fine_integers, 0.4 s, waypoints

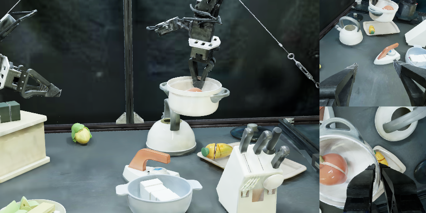R 179 -140 178, 8 17 -98, 94 -34 1, 3. L 89 170 200, 27 -90 -33, -94 -32 10, 59. Camera -896 60 436, 96 -10 -27, -11 -99 0
17875,-14006,17753,-24831,-17399,-2464,272,8920,17038,19970,17422,-11598,11376,5880

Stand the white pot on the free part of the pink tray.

17140,-26200,9898,-23995,-18573,-2009,0,8923,17028,19996,17409,-11600,11388,5880
